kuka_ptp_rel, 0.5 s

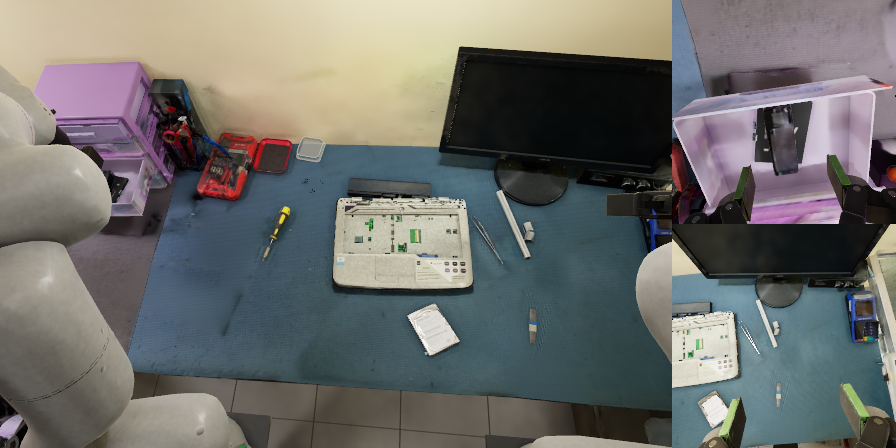R joints -2 -64 -7 -160 -4 126 -6, 349 -361 412, 50 -1 -87, 3 -100 2, 88. L joints 12 24 25 -108 -16 132 -136, 531 674 163, 7 1 -100, -4 100 0, 70. Camera -3 -5 983, 47 10 -88, 9 -99 -7

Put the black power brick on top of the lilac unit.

L: PTP_REL {A1 0.19, A2 2.89, A3 -0.93, A4 -0.52, A5 -2.16, A6 3.35, A7 1.40}
L: GRIP(55.1)
